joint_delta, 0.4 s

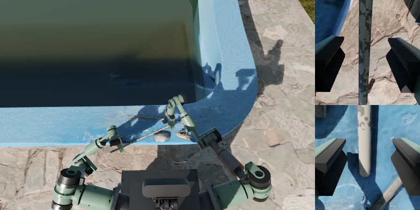R joints 156 -102 -93 -47 8 107 -86, 522 -80 22, 1 0 -100, 91 41 1, 44. L joints 54 83 -54 -111 -40 122 -5, 357 276 27, 0 -1 -100, -91 -41 0, 42. Camera -86 40 1388, 50 -3 -87, -3 -100 1

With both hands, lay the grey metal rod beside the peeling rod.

R505506482515521495512501 L502501505506505494502502
